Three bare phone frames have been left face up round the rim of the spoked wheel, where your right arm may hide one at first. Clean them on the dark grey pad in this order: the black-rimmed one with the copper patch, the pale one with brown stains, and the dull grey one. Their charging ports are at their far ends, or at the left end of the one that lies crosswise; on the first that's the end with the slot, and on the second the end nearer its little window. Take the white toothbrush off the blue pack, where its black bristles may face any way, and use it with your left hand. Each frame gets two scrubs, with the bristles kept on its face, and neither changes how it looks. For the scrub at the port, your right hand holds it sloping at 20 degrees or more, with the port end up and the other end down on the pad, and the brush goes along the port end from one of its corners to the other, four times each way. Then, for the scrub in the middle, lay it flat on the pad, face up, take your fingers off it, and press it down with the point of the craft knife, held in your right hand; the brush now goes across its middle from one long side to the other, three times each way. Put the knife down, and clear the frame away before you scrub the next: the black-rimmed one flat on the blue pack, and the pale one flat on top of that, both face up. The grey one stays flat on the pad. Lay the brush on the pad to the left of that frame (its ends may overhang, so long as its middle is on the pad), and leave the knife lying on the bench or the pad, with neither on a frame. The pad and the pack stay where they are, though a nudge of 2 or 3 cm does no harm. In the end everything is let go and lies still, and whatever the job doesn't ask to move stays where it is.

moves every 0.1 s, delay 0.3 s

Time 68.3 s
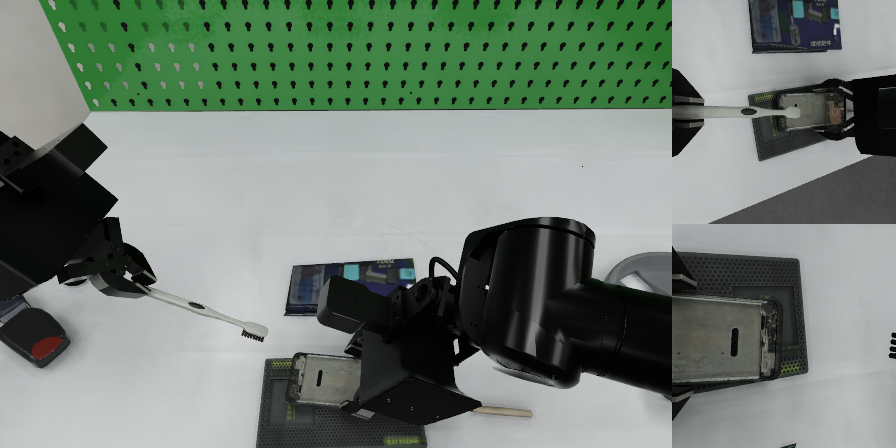C546 R504642316452588503509502600071e597567273 L447601323557582490483500401010e386555248

R503497532
R505495541
R502495528
R501495528
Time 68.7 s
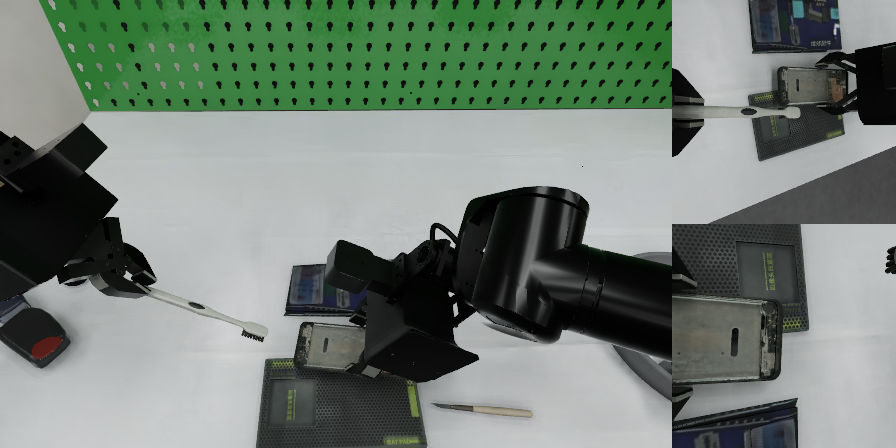C546 R506641328452588503509502600071e594564277 L447601323557582490483500401010e386555248

R502497532
R504495541
R501495527
R500498525
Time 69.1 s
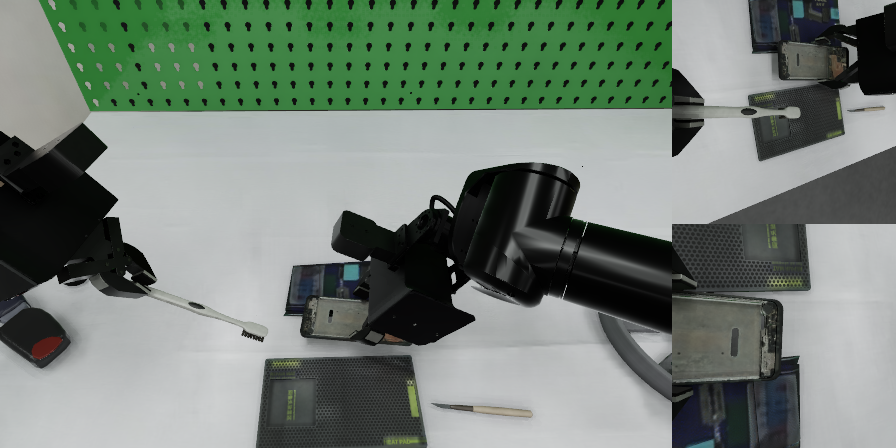C546 R508640340452588503509501600071e589562281 L447601323557582490483500401010e386555248

R500502525
R502503527
R499500520
R498503513
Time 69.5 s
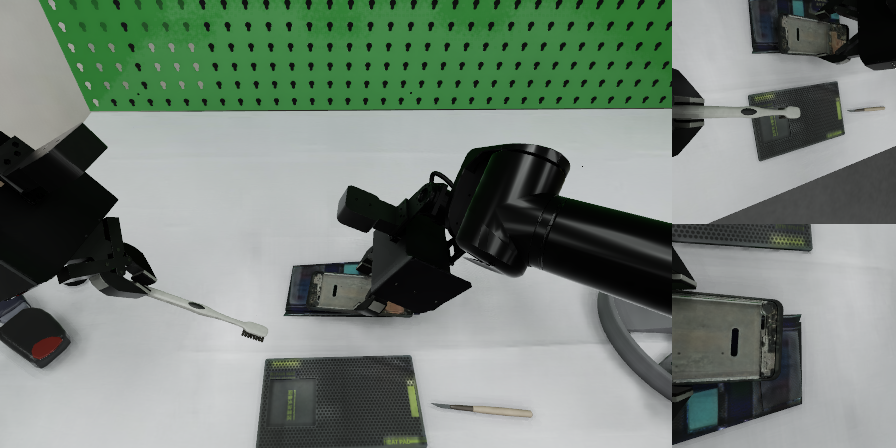C546 R509640351452588503509501600071e582561285 L447601323557582490483500401010e386555248

R498506509
R499508506
R499507504
R499506503
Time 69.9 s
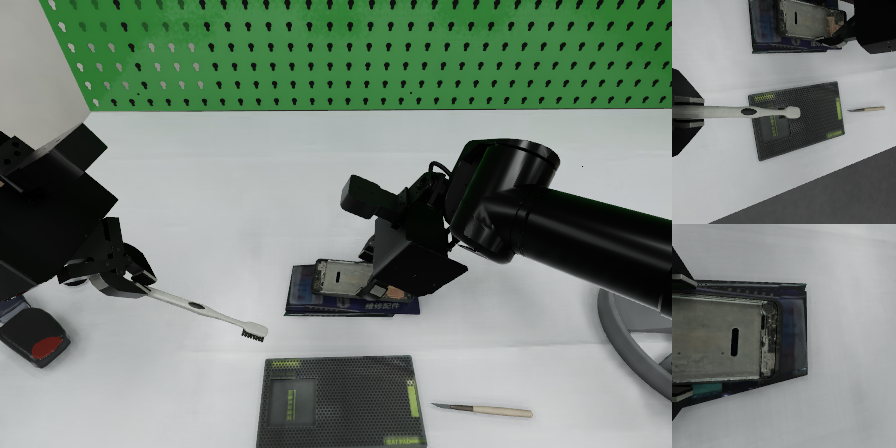C546 R510642358452588504509500600071e574560287 L447601323557582490483500401010e386555248

R498506502
R498506501
R498507500
R499504500501500500519
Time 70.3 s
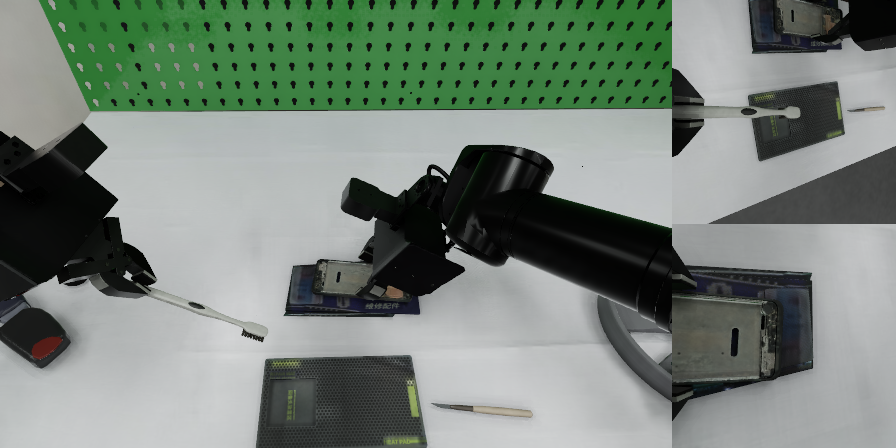C546 R510645360452588504509500600071e569560287 L447601323557582490483500401010e386555248

R499502499501500500519
R500501499500500500516
R503501500500500500506
hold
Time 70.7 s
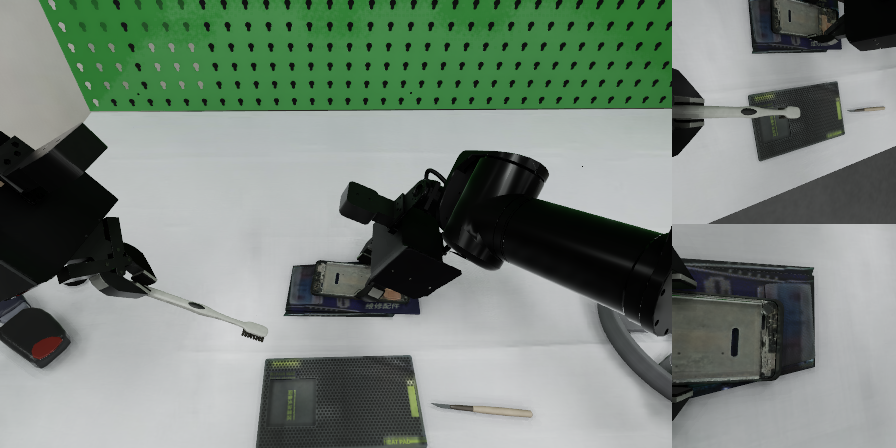C546 R509647360452587505509500600077e567561287 L447601323557582490483500401010e386555248

hold
hold
hold
hold
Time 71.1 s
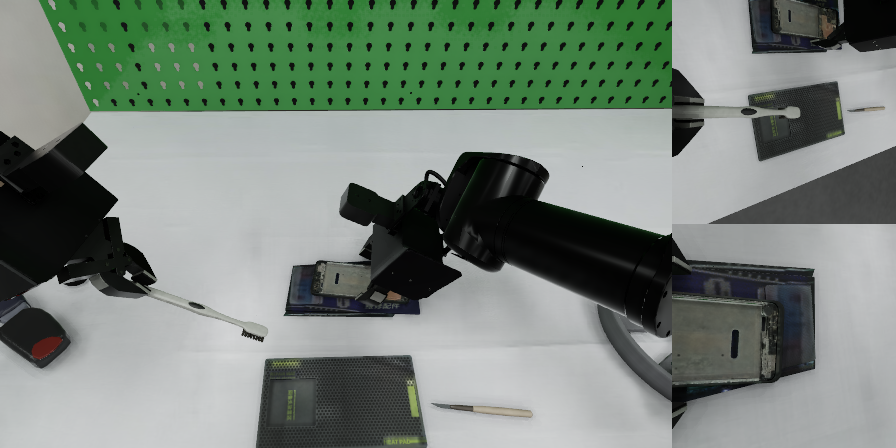C546 R510647360452587505509499600088e568561287 L447601323557582490483500401010e386555248

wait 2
R505486499500501500508
R510471499500501500508
R525471501500505500506
R538479501500509499500
R543486498500511499500
R529492498500507499500
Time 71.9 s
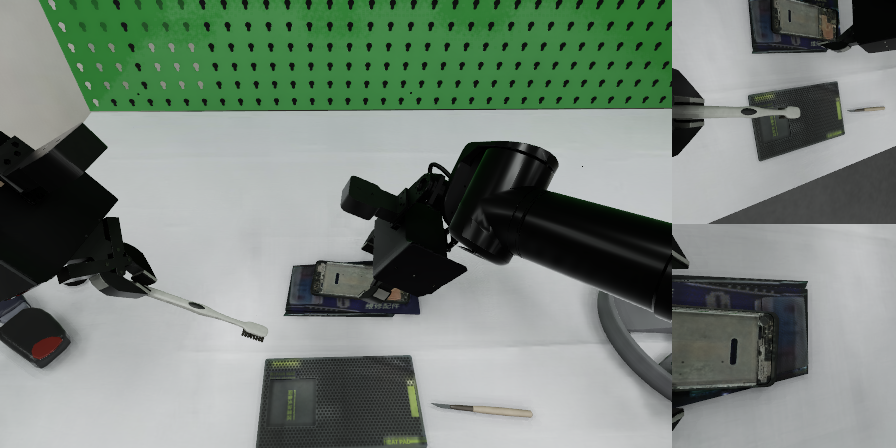C546 R511641359451587505510500600095e575560286 L447601323557582490483500401010e386555248

R529497497499507499500
R532499495499510500500
R541499494500512500500
R533501495499508499500
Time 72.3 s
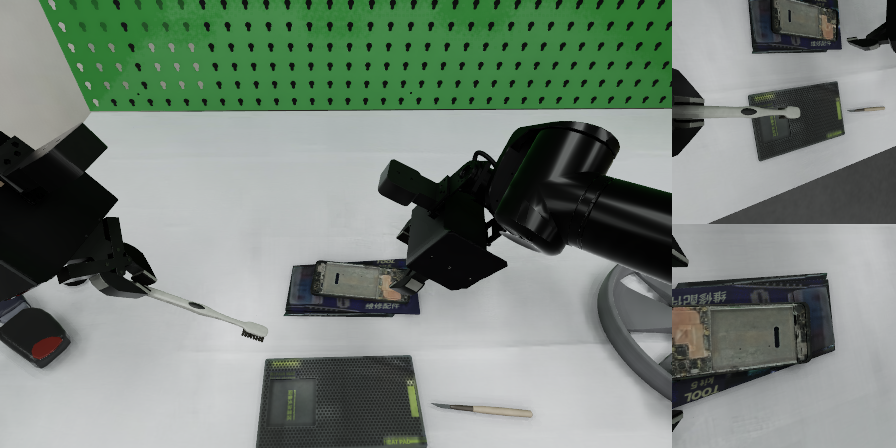C546 R523636358453588510521500598096e590558284 L447601323557582490483500401010e386555248

R531501494499508499500
R532499494499510500500
R540499493499511500500
R532501495499508499500
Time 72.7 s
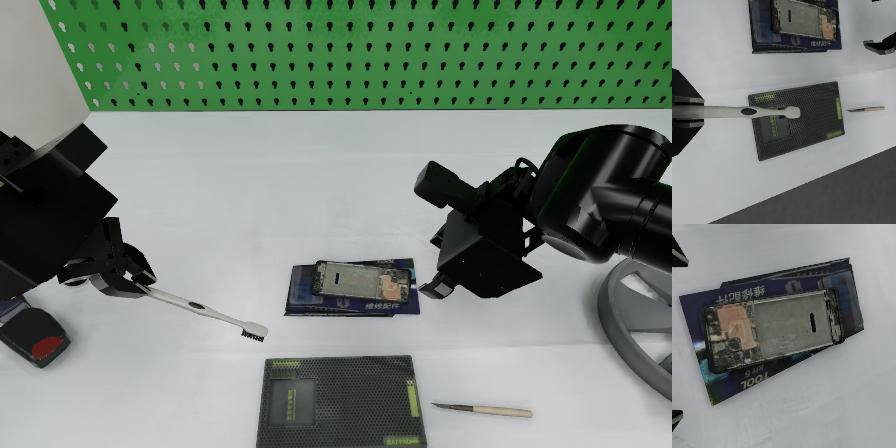C546 R536635356455588515533500594096e599558279 L447601323557582490483500401010e386555248

R531501494499509499500e516503484
R533499494499510500500e518503482
R540501492499511500500
R531503492499508499500
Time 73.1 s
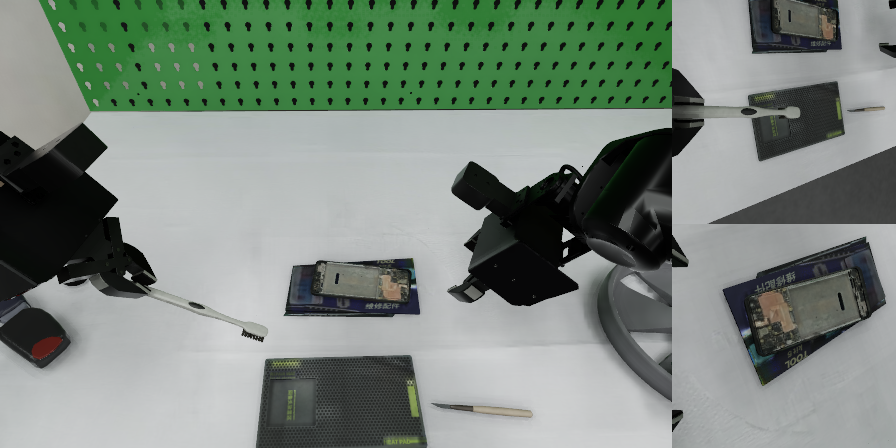C546 R547634355457588520543501590096e606557274 L447601323557582490483500401010e386555248

R530501493499508499500
R532499493499510500500
R540499493499512500500
R530501494499508499500
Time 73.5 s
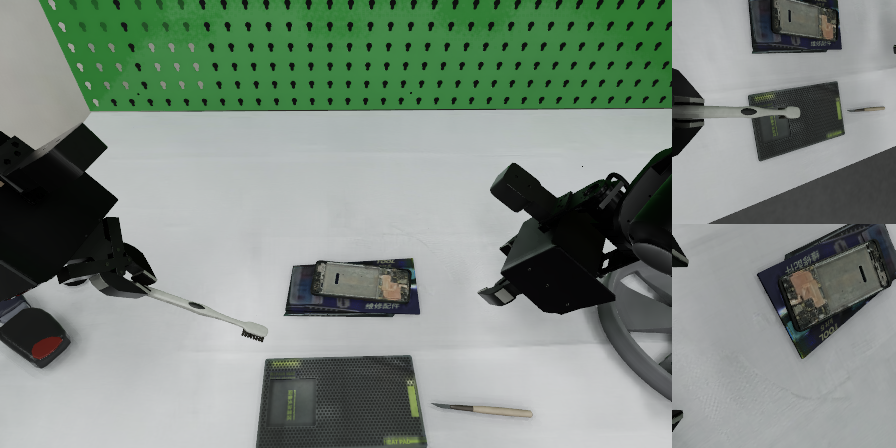C546 R560634353461588525555501584096e613557267 L447601323557582490483500401010e386555248

R530502493499508499500
R532500493499510500500
R541500492499512500500
R530501493499508499500
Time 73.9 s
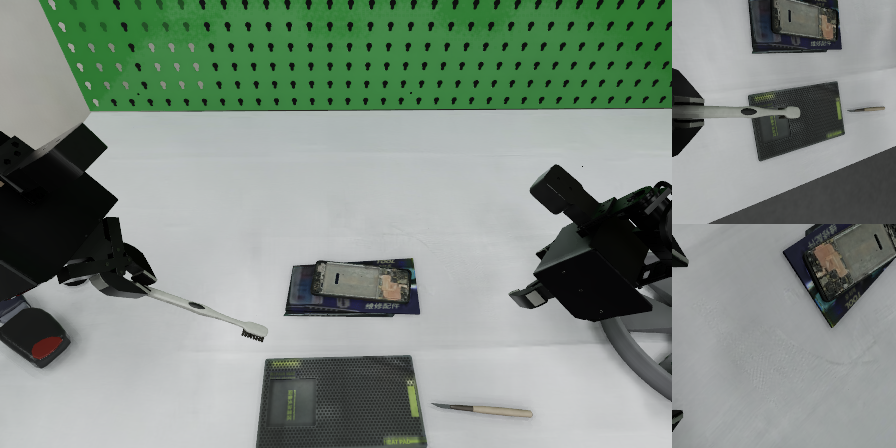C546 R572633351464589529565501576096e619556262 L447601323557582490483500401010e386555248

R529500493499508499500
R532499493499509500500
R540499493499511499500
R531501494499508499500
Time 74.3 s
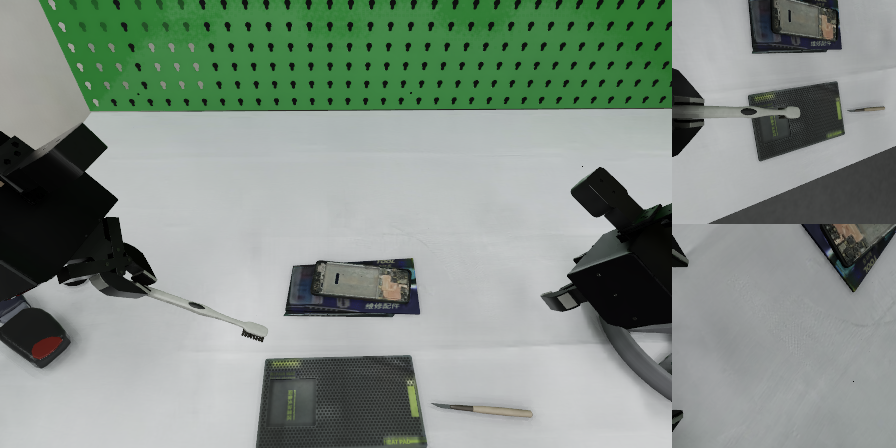C546 R584633349468589533574501567096e623554256 L447601323557582490483500401010e386555248

R529500494499508500500
R533499493499510500500
R541499493500512499500
R530500494500509499500e505499489
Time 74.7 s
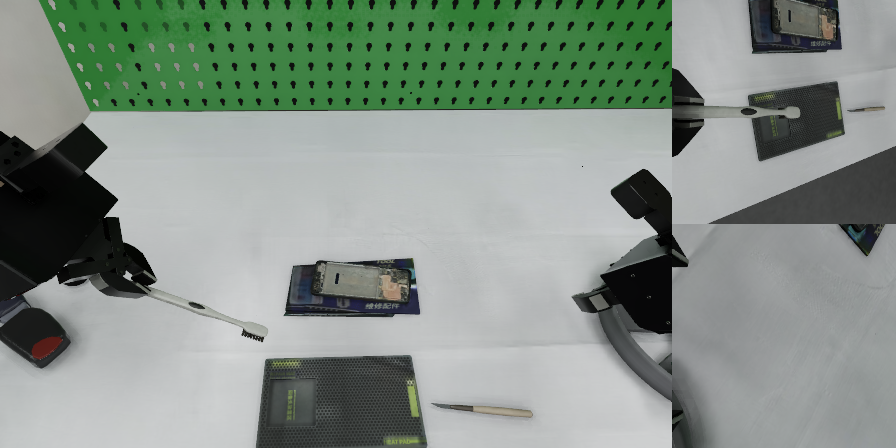C546 R596632347473589536581502558096e627551252 L447601323557582490483500401010e386555248

R530501493499508500500e504500490
R532502491498509500500
R539502490498511499500
R529500494499509499500
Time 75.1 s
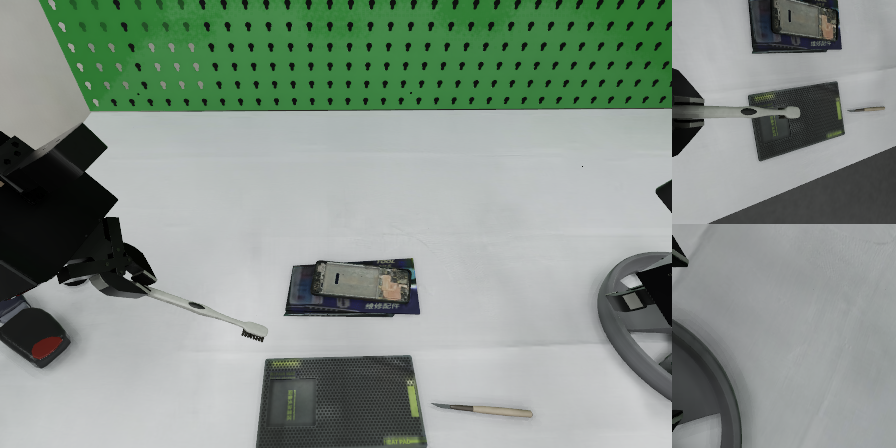C546 R608631345478589540588501547096e629549248 L447601323557582490483500401010e386555248

R529500494499509500500
R533499493499510500500
R541499492500511499500
R529499494500508499500
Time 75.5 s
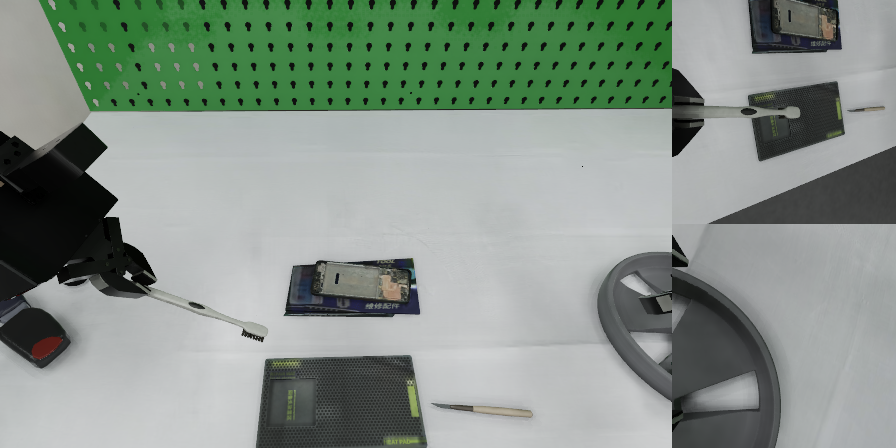C546 R620631343483590541593501535096e631548245 L447601323557582490483500401010e386555248

R529500493499508500500
R532499494499510500500
R540498493499512499500
R528499495500508500500
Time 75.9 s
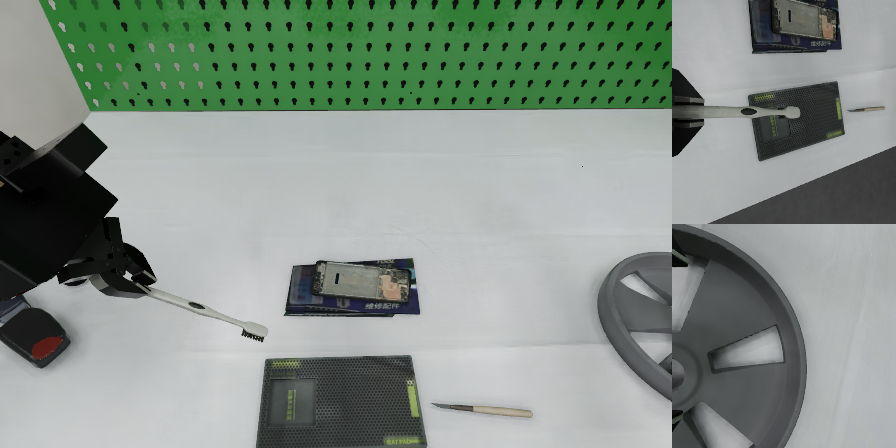C546 R633630340489590542597501524096e632546243 L447601323557582490483500401010e386555248

R528499494500508500500
R532499494499510500500
R539498493499512499500
R527497497500508500500
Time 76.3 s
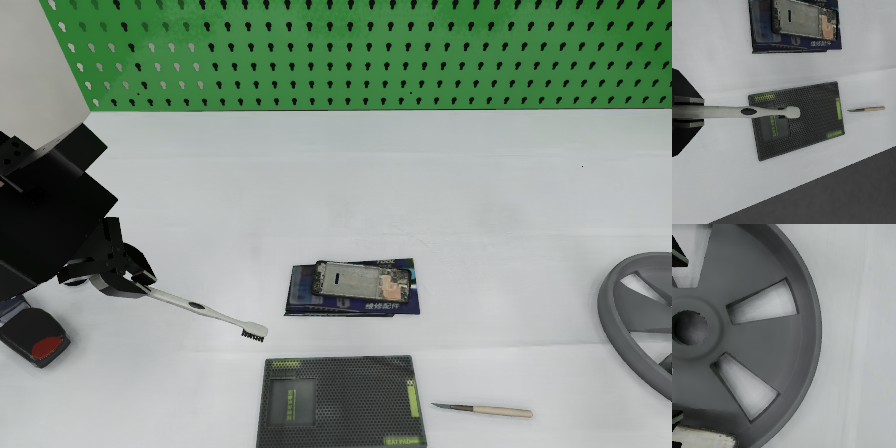C546 R645630338494590543599501511096e633545242 L447601323557582490483500401010e386555248

R523497498500507501500
R524498497500507500500
R524498497500508500500
R519498499500506500500
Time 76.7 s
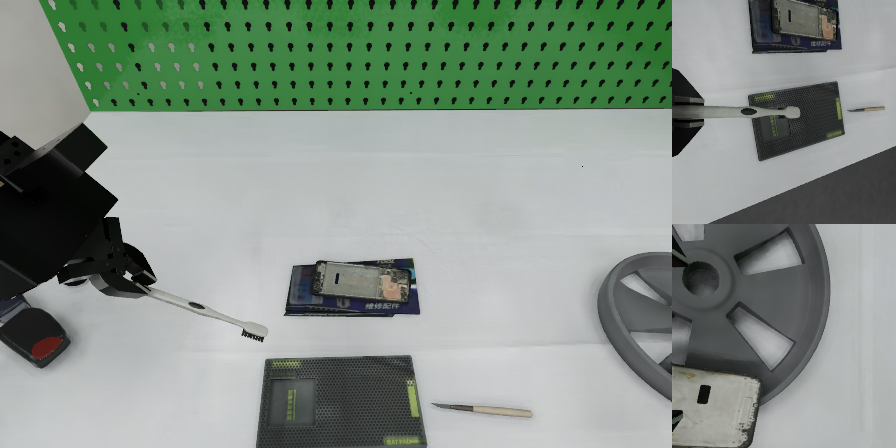C546 R657630336500591542600501499096e633545243 L447601323557582490483500401010e386555248

R512498500500504500500
R509498500501503500500
R508499500500503500500
R509499499500503500500
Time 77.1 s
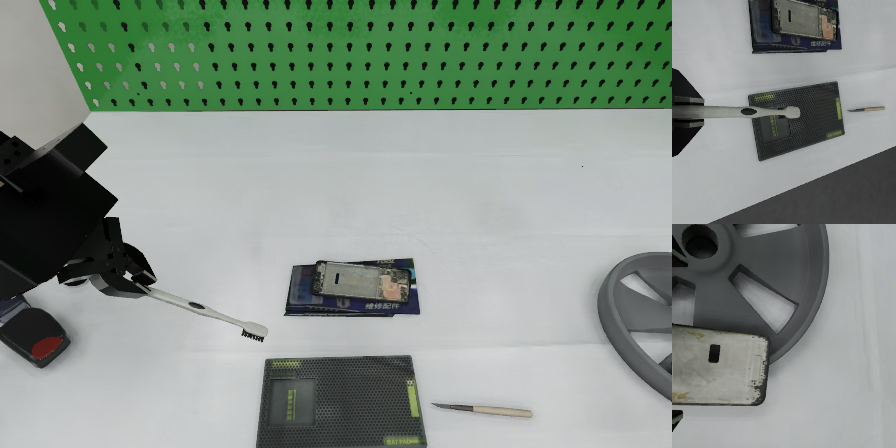C546 R666629334504591541600500490096e632545244 L447601323557582490483500401010e386555248

R507499500500503501500
R507500500
R507499500500502500500
R506499501500503500500
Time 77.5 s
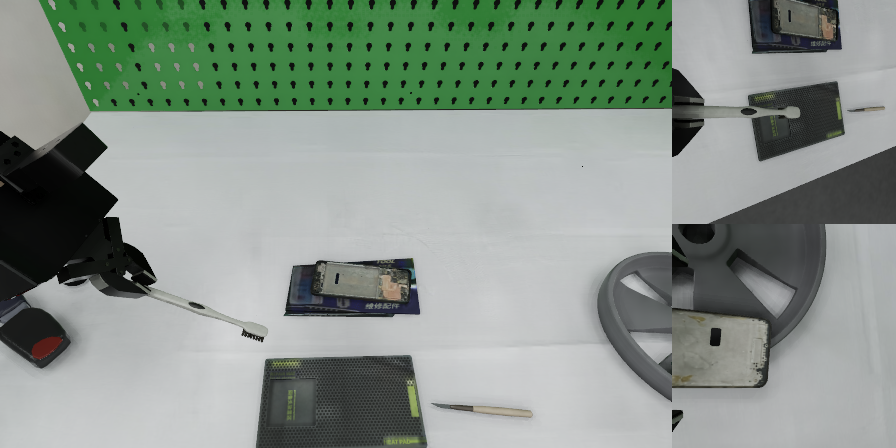C546 R670629334506591541599500486096e632545245 L447601323557582490483500401010e386555248

R504499501
hold
hold
hold
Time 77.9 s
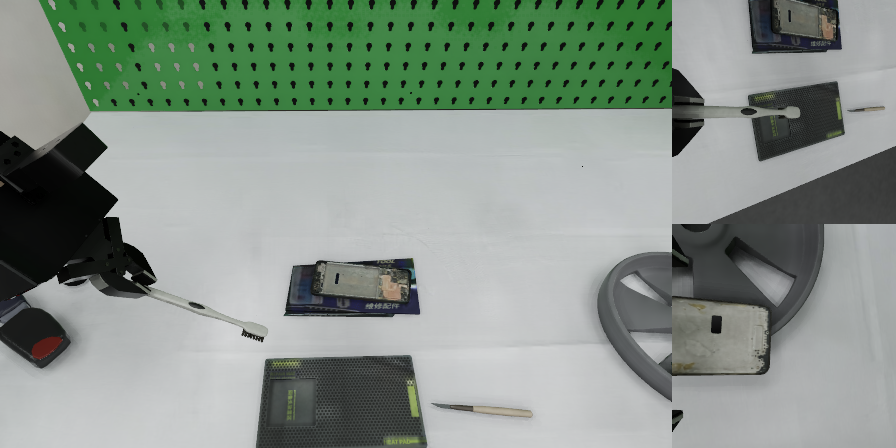C546 R673629333507591541599500483096e632545246 L447601323557582490483500401010e386555248

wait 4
R499509503500500500493
R499517506500500500493
R497515506500500500495
R496512507
R499511507
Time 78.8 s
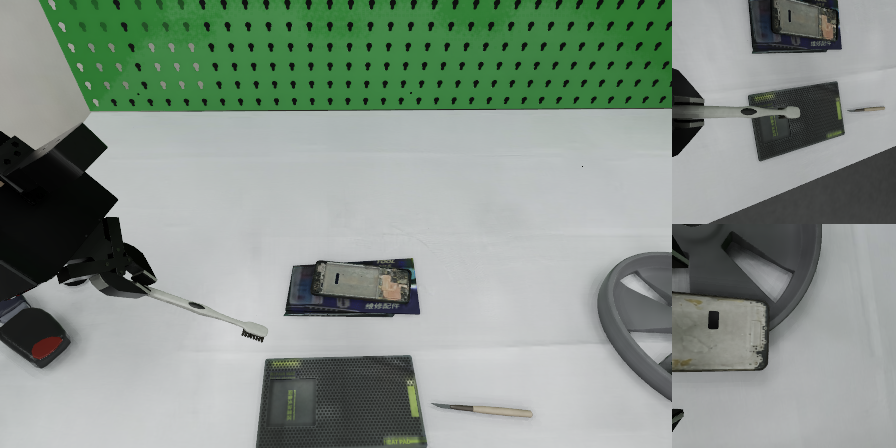C546 R673629334507591541598500483095e631546247 L447601323557582490483500401010e386555248

R498513505
R497510506
R498508505
R499507504
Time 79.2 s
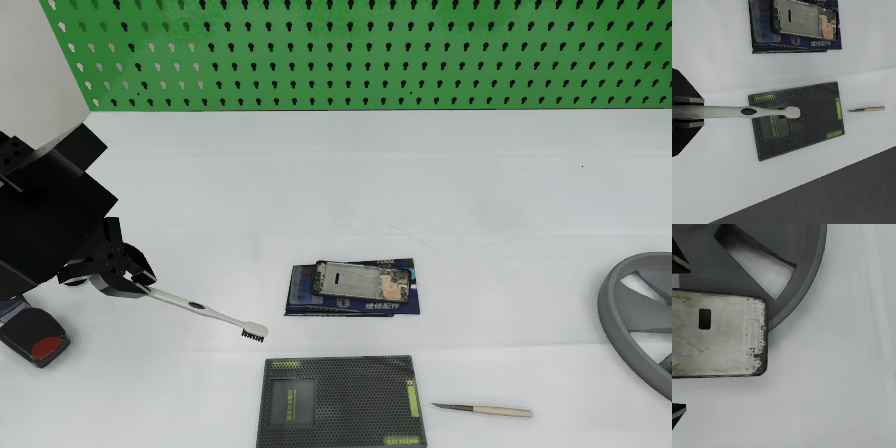C546 R673635335508591540598500482089e628549251 L447601323557582490483500401010e386555248

R498507504
R498506504
R499505504
R499504503
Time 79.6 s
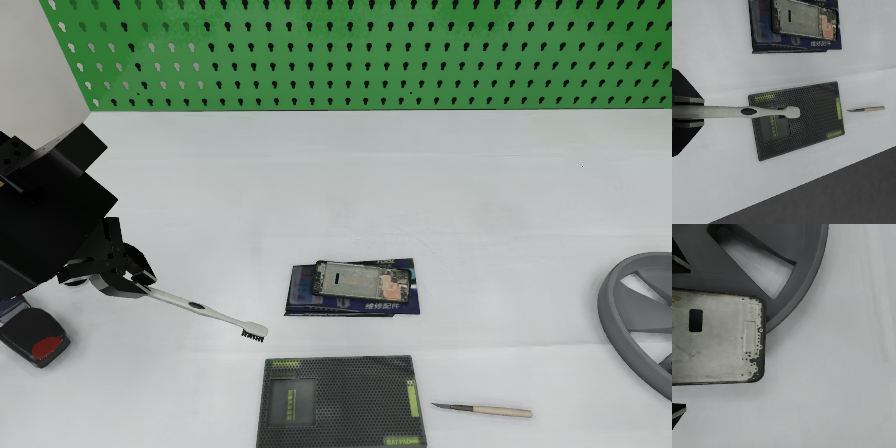C546 R673639337507591541598500482089e625551254 L447601323557582490483500401010e386555248

R499502502500501500460
R499500501500500500460
R500500501500500500460
R500500501500500500460
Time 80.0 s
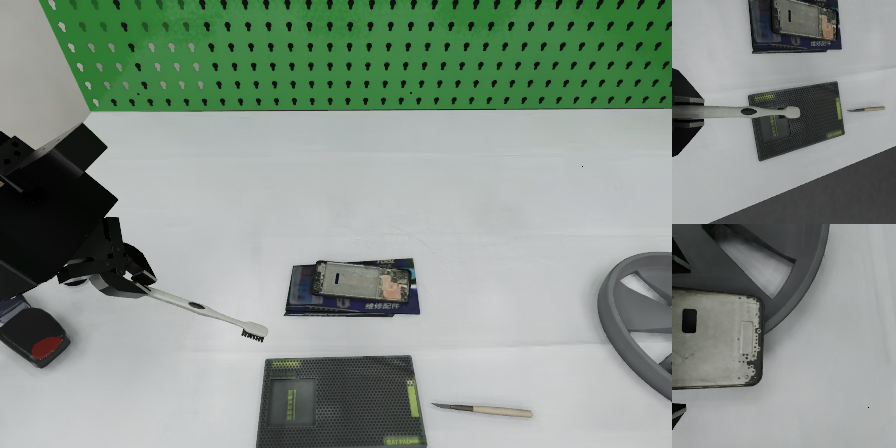C546 R673641338507591541598500482085e624552257 L447601323557582490483500401010e386555248

R500500501500500500460
R500500500500500500460
hold
hold
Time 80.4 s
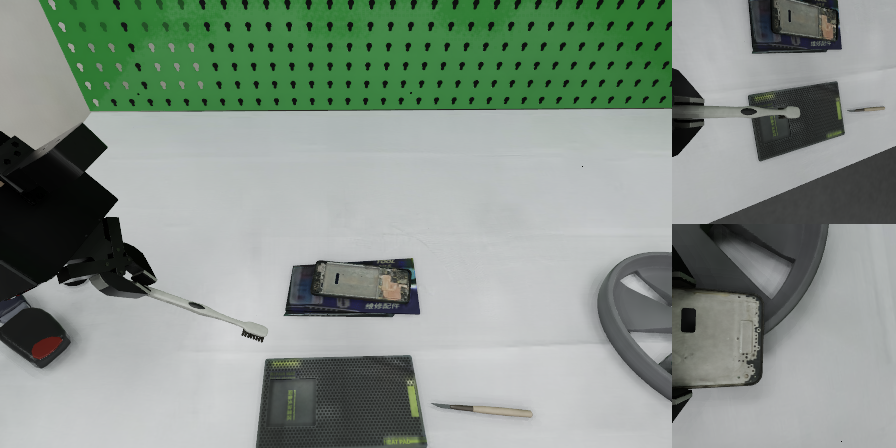C546 R673641338507591540598500482073e624552257 L447601323557582490483500401010e386555248

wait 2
R492488499501498500490
R484476498502495501490
R476476493502493502490
R475485487501492501490
R469490487501491501490
R482495489500494501490
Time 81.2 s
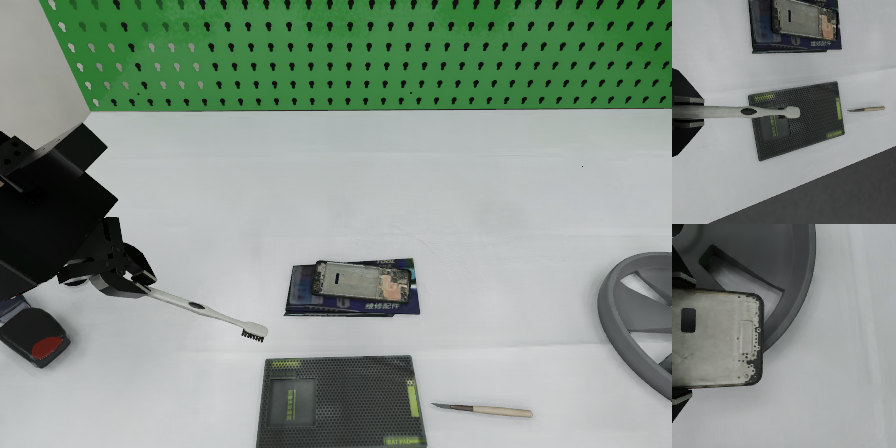C546 R668636340504590543599502486073e627551252 L447601323557582490483500401010e386555248

R481497490500494501490
R473497492502492501490
R463496493503490502490
R478500491501493501490
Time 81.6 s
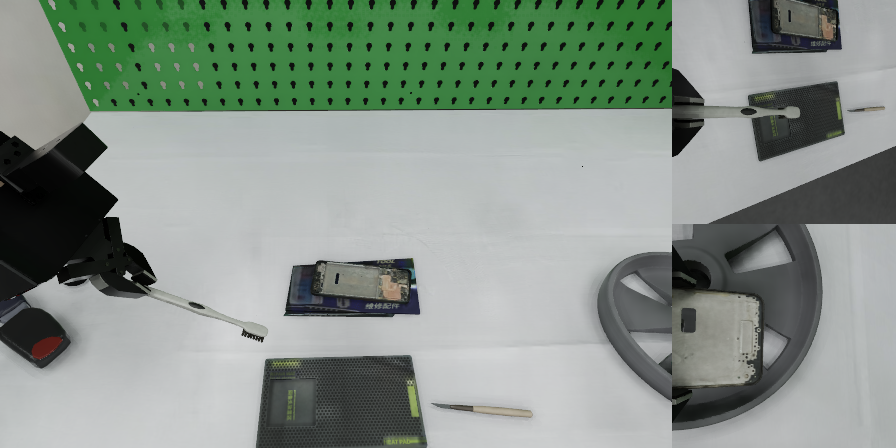C546 R656630337498589546600504497073e633545241 L447601323557582490483500401010e386555248

R478499491501493501490
R471497493502492502490
R464496493502490503490
R478498493501494501490
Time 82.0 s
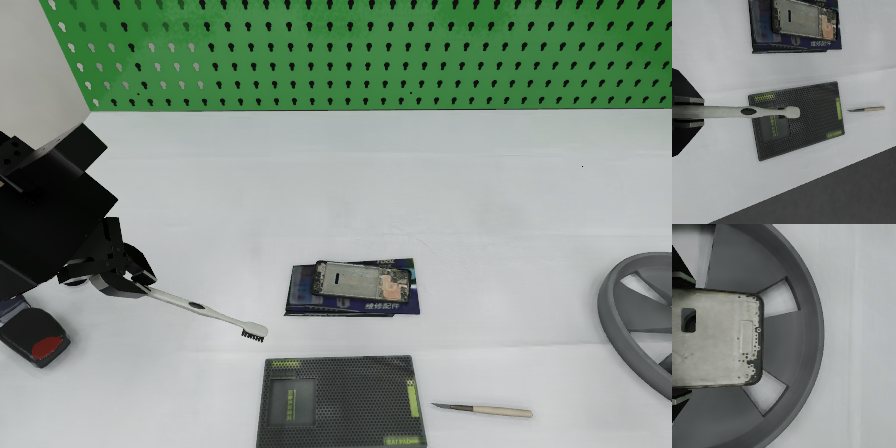C546 R645629335490587548599507508073e635542236 L447601323557582490483500401010e386555248

R477498493501494501490
R470498493502492502490
R463497493503490503490
R476499493501493502490
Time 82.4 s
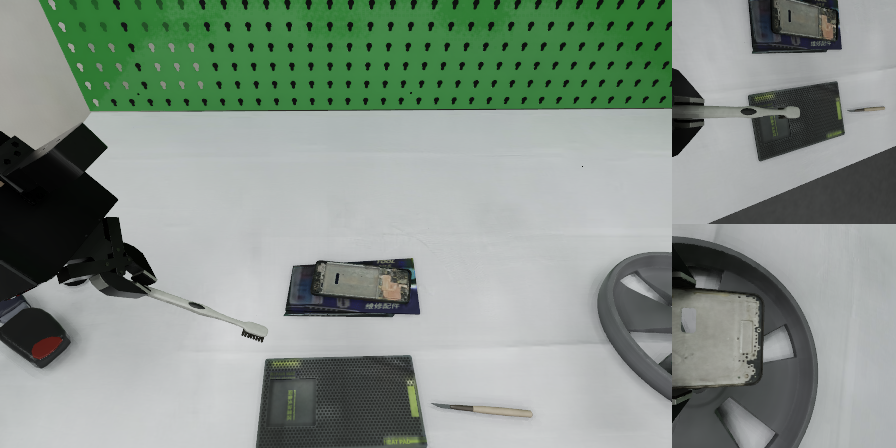C546 R633627333483585550598509519073e637538233 L447601323557582490483500401010e386555248

R476500493501493501490
R470499494502491502490
R462500493503490503490
R476501495502494501490
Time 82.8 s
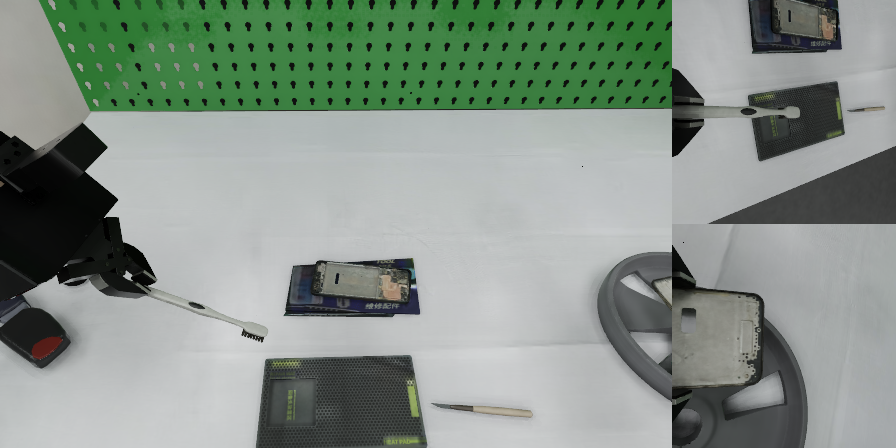C546 R621626331475583550595511530073e637535232 L447601323557582490483500401010e386555248

R475501494502493501490
R469499495502491502490
R462500493502490503490
R474500496502493502490
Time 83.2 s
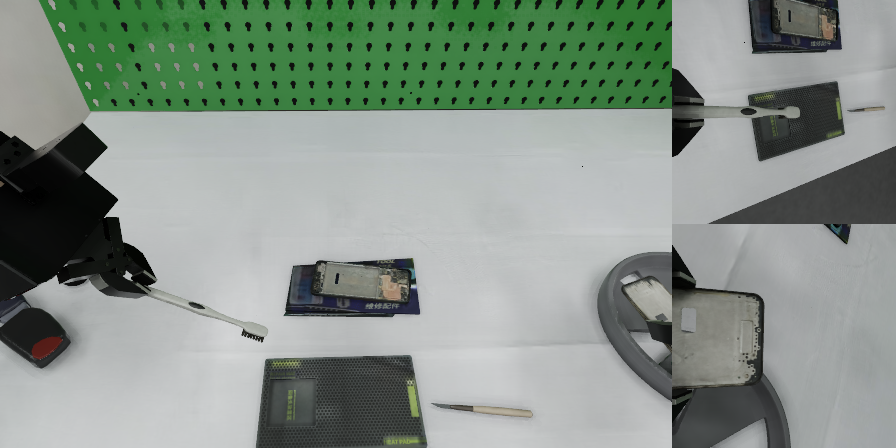C546 R610625329467580550591512541073e638535231 L447601323557582490483500401010e386555248

R473500496502493502490
R468500495503492502490
R459499494503490503490
R472500496502493503490e497513498
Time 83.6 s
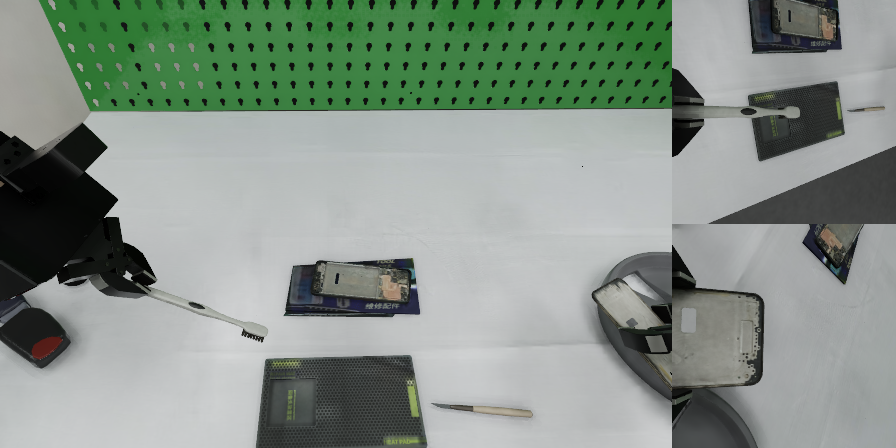C546 R598625327460578548585512551073e637536231 L447601323557582490483500401010e386555248

R473500496502493503490e497514498
R468502493502492502490
R459503490502490503490
R472500496502493503490
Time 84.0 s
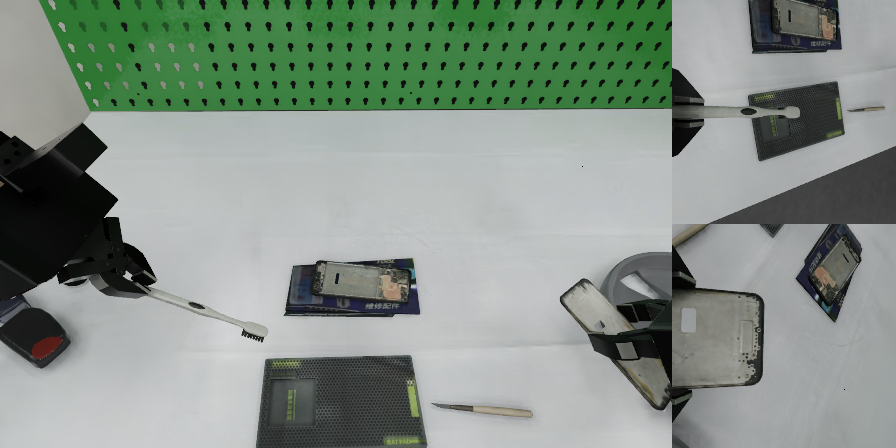C546 R586624326452574547579512561073e636540231 L447601323557582490483500401010e386555248

R473498497502493503490
R467498497503491502490
R459498496504490503490
R472497498503493502490
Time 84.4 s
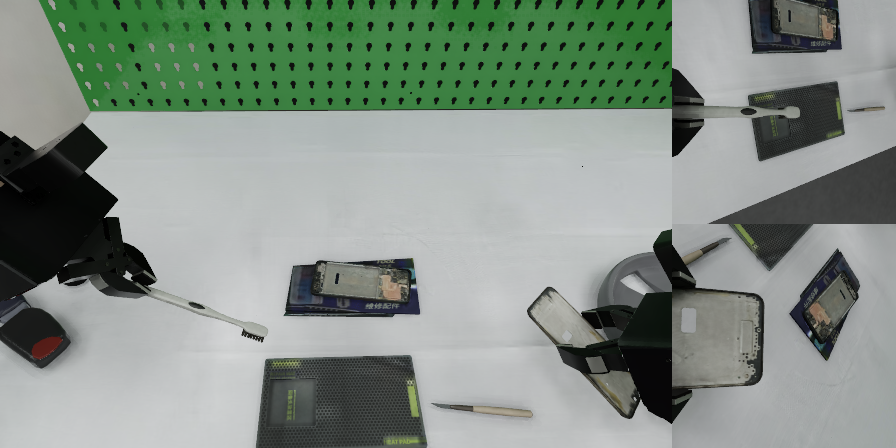C546 R575625323445572543571513569073e635545231 L447601323557582490483500401010e386555248

R472498498502493503490
R468499497503492502490
R460500495503490503490
R472499498502493503490
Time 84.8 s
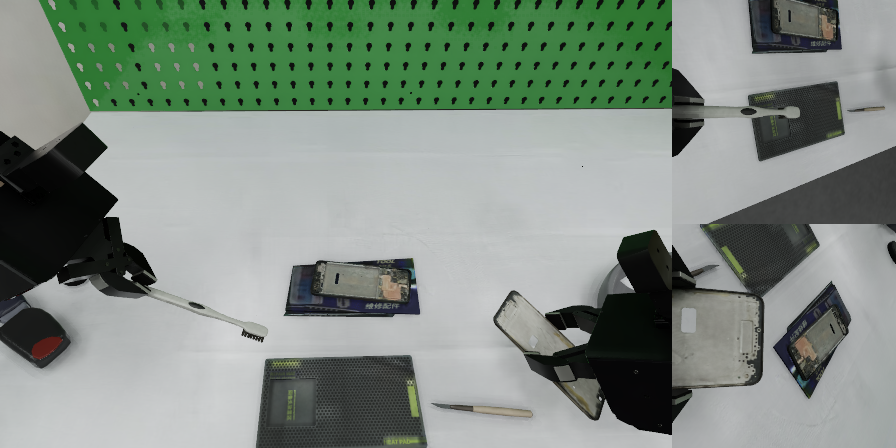C546 R563625321439569539562512577073e633550233 L447601323557582490483500401010e386555248

R472499499503494503490
R467501498504492502490
R460502495503490503490
R472499498502493503490
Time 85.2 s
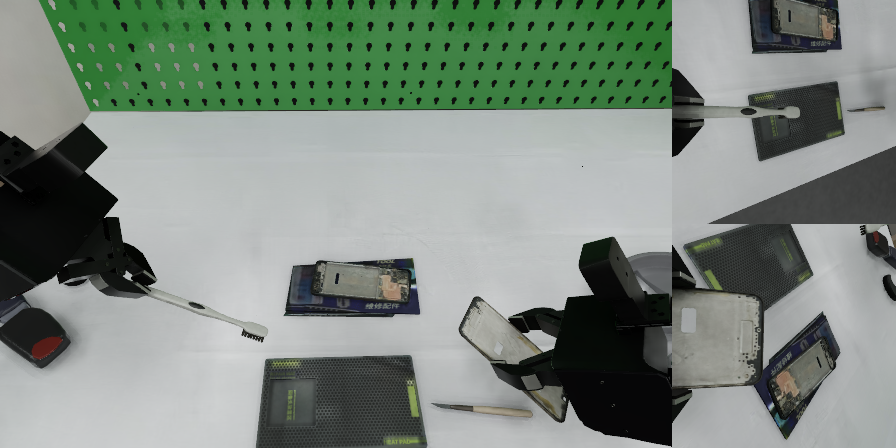C546 R551625320433566534553511584073e630556235 L447601323557582490483500401010e386555248

R473499499503493503490
R468501498504492502490
R460501496503490503490
R472499499502493503490
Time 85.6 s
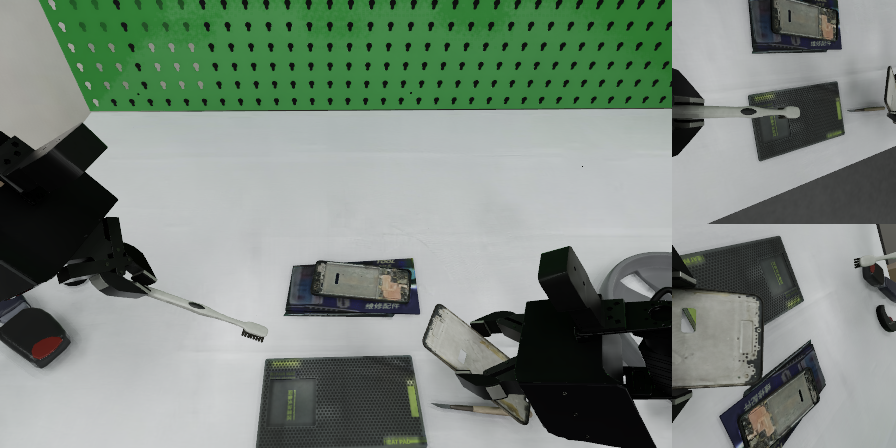C546 R539626317427563528543509590073e626562237 L447601323557582490483500401010e386555248

R473499500503494502490e485516506
R468501498504492502490
R459502495503490504490
R472501497502493503490
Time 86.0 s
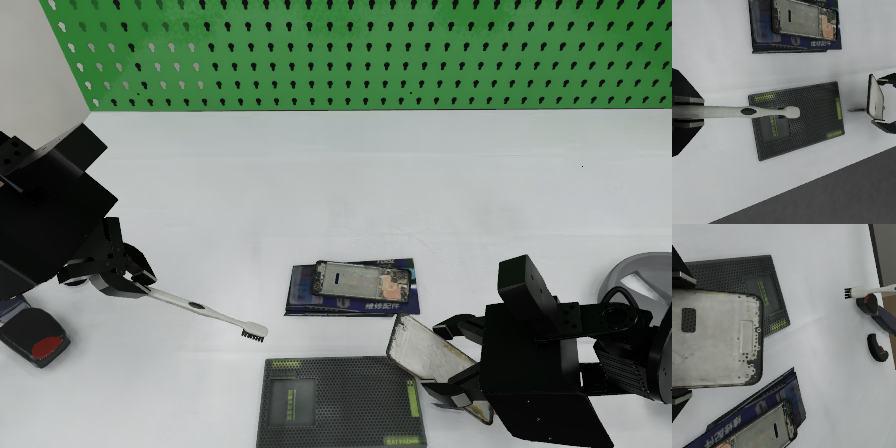C546 R527627316423560522532507594073e621568241 L447601323557582490483500401010e386555248

R473502500503494502490 L510496501500501503500
R469508498503492502490 L519493501500501506500
R468508496502492503490 L523490501500501505500
R475506499502495502490 L527490501500501506500
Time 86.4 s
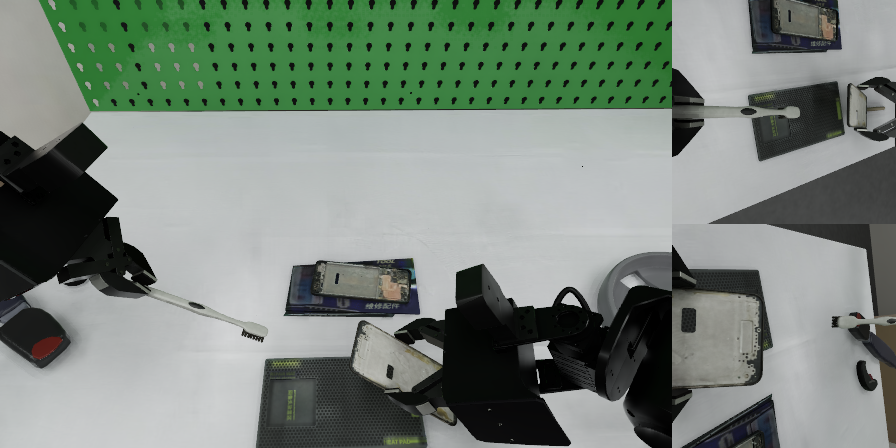C546 R516629314419557516522504598073e614574244 L447601323556582490483500401010e387555248

R480506501502496502490 L533490502500501508500
R482507499502496502490 L536489501501502508500
R489506500 L533493502501502507500
R495504500 L527497501500501506500
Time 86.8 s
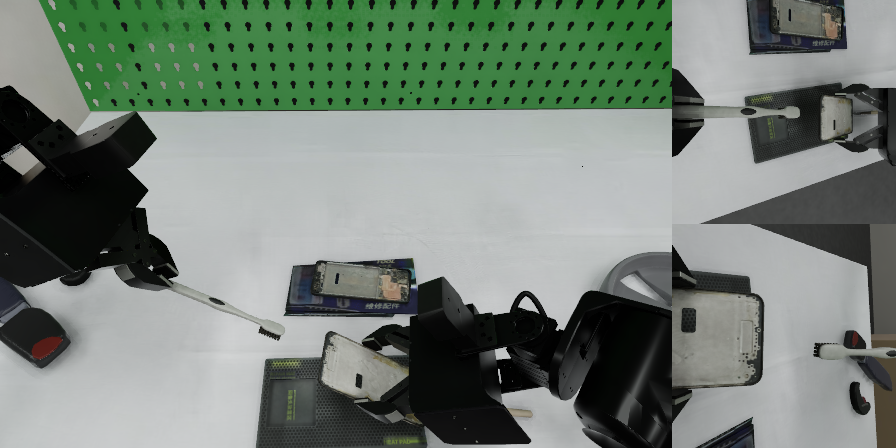C546 R506633312417554510513502599073e608578247 L455598324547587490484497401010e390556254

R499503501 L523500500500501505500
R499503501 L519500501500501504500
R499502500 L513500500500501503500e506493512
R499503500 L510501500e503491510
